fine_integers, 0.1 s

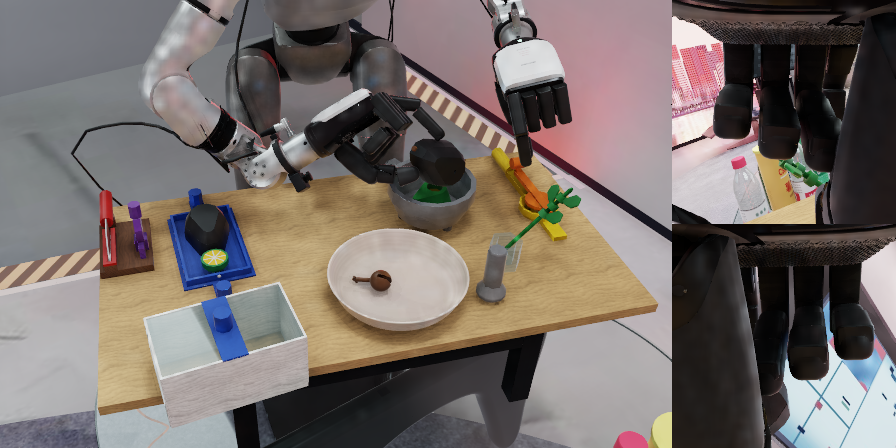R 143 85 314, 53 74 -42, -28 62 73, 47, tips 6 79 205, -10 178 199, -14 78 131, -32 79 122, -51 87 115. L 170 235 302, 25 -24 -94, -81 48 -34, 29, tips -57 -96 195, -71 -170 185, -50 -79 119, -66 -78 108, -83 -83 96. Camera 949 -281 874, -76 22 -62, 28 96 0
14277,8519,31423,-32,22197,11492,4651,579,7868,20501,-1000,17842,19902,-1426,7826,13077,-3172,7944,12182,-5148,8714,11528,16994,23493,30158,-14717,26124,-5127,2875,-5656,-9584,19524,-7055,-17040,18537,-4969,-7930,11906,-6558,-7845,10805,-8319,-8319,9568

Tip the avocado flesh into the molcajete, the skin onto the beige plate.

16256,7096,31851,2391,22542,11225,3406,581,7862,20499,-999,17815,19904,-1425,7825,13073,-3172,7943,12179,-5148,8713,11527,16997,23483,30157,-14722,26122,-5134,3440,-5665,-9626,19531,-7049,-16970,18537,-4967,-7929,11903,-6556,-7844,10802,-8318,-8319,9566
